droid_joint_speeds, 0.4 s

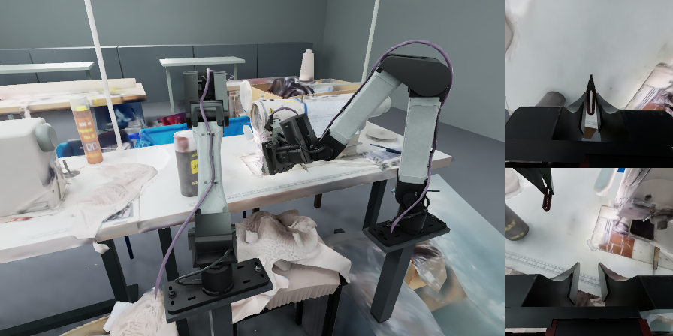R joints 46 96 36 34 28 11, 338 -8 72, 89 24 -39, 28 -96 4, 36. L joints -13 137 128 -63 -10 -28, 500 149 80, 33 10 -94, 29 -96 0, 17. Camera -394 322 480, 83 -31 -46, -35 -94 0

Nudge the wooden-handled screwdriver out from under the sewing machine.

[-0.27, -0.11, -0.29, 0.17, 0.02, 0.00, 0.58, 0.30, -0.05, -0.16, 0.29, 0.17, 0.52, 1.00]
